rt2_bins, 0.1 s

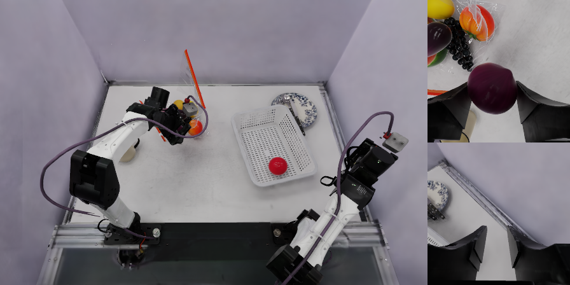R 189 -492 246, 66 -66 -35, -71 -71 0, 34. L 355 154 149, 35 -44 -83, -83 -55 -6, 70. Camera -170 2 944, 52 1 -86, 0 -100 -1

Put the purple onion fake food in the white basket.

0 128 128 128 128 128 128 152 123 123 128 127 127 127 168
